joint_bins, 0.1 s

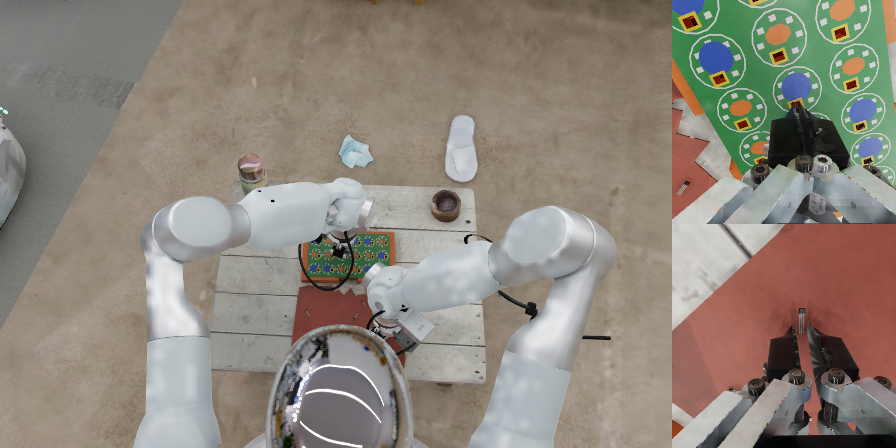R joints 54 74 -116 111 -47 32 -22, 346 -89 324, 0 0 -100, -77 64 0, 8. L joints -41 -81 99 -73 137 -30 -47, 543 7 345, 8 -3 -100, 94 -33 8, 3. Camera -29 -4 1602, 46 3 -89, 5 -100 -1

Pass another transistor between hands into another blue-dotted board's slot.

128 128 128 128 128 128 128 23 129 128 128 128 128 128 129 0
